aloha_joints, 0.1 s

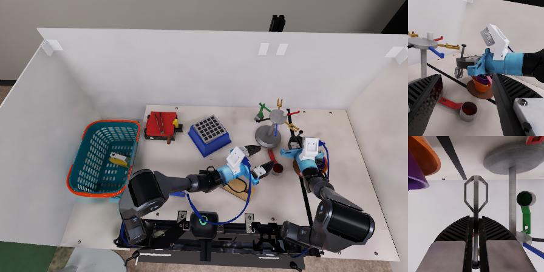R joints -20 83 -23 -29 -38 18, 380 -344 278, 94 -2 -35, 2 100 0, 6. L joints -61 106 -51 4 -47 -16, 261 -181 339, 47 -88 -5, -85 -47 23, 68. Camera -89 29 1077, 50 3 -86, 4 -100 -1
[-1.061, 1.858, -0.893, 0.062, -0.819, -0.286, 0.71, -0.355, 1.445, -0.394, -0.510, -0.664, 0.310, 0.07]

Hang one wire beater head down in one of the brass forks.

[-1.076, 1.953, -0.942, 0.089, -0.831, -0.091, 0.72, -0.351, 1.455, -0.408, -0.494, -0.654, 0.304, 0.00]
